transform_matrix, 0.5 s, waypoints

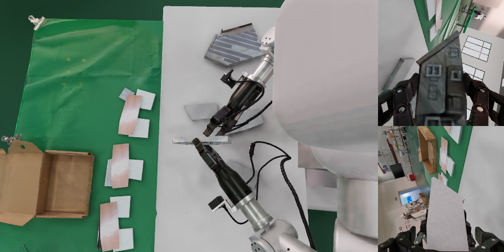R 217 -5 170, 54 80 -27, -41 -4 -91, 103. L 249 6 153, 63 -73 -27, 42 3 91, 71. Camera 279 105 990, 2 -18 -98, -100 -9 0
right matrix: 0.738 -0.408 0.538 0.217 -0.602 -0.036 0.798 -0.005 -0.307 -0.912 -0.272 0.170; gripper: 0.103
left matrix: 0.659 0.416 0.626 0.249 0.680 0.027 -0.733 0.006 -0.321 0.909 -0.265 0.153; gripper: 0.071

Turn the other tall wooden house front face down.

right matrix: 0.733 -0.416 0.538 0.217 -0.604 -0.034 0.796 -0.004 -0.313 -0.909 -0.276 0.168; gripper: 0.055
left matrix: 0.660 0.416 0.625 0.249 0.678 0.028 -0.734 0.004 -0.323 0.909 -0.263 0.153; gripper: 0.056
